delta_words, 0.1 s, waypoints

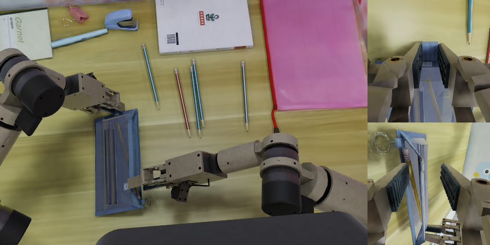R -87 812 161, -78 62 -7, -62 -79 -5, 36. L -157 858 347, 39 91 14, 91 -40 8, 17. Camera 901, 0 94 34, 100 0 0

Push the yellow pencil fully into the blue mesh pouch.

R left 4 down 3 tipaway 0 close 1 L near 1 close 17
